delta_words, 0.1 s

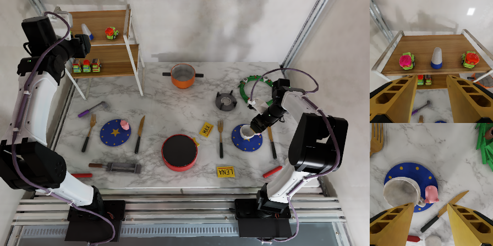R 335 777 445, -9 99 13, 78 -1 63, 55. L -363 471 601, -3 37 93, 100 1 2, 47. Camera 850, 1 86 50, 100 -1 0

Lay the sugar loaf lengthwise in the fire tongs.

R right 0 tipaway 0 open 1 L right 8 down 1 away 16 tipaway 2 cw 2 open 1
